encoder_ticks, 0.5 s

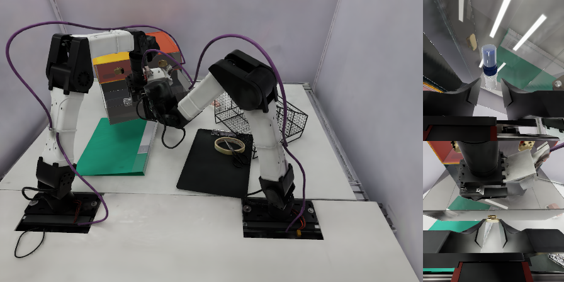R joints 59 110 61 32 32 10, 338 96 121, 87 42 -24, 43 -90 -1, 35. L joints -23 124 112 -69 -11 41, 420 193 107, 22 12 -97, -87 -43 -25, 48. Camera -437 -137 637, 76 3 -65, 4 -100 0
2719,3305,2744,2414,2416,2160,35,1784,3460,3324,1258,1928,2520,48

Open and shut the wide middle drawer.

2719,3305,2744,2414,2416,2160,0,1788,3292,3307,1237,1953,2487,48
